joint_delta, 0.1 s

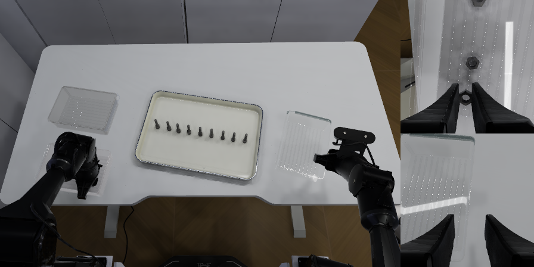R joints -12 67 -39 5 33 -5, 279 -356 121, 56 -12 -82, -21 -98 0, 29. L joints -3 89 -48 10 58 -97, 239 323 34, -6 21 -98, 100 -2 -6, 12. Camera -14 -14 869, 44 2 -90, 1 -100 -2

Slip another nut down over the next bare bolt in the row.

R500500500500500500501 L480383514508488533488
